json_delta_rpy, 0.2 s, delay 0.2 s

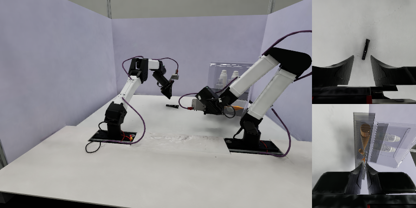R 219 -214 104, 95 -14 -27, 27 -2 96, 8. L 477 68 82, -4 -70 -71, -100 9 -2, 54. Camera -674 9 403, 94 13 -32, 14 -99 0

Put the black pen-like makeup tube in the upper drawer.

{"right": {"grip": 0.00}, "left": {"position": {"x": 0.2, "y": 0.3, "z": -0.3}, "rotation": {"roll": 0.0, "pitch": -0.2, "yaw": 0.0}, "grip": 0.64}}
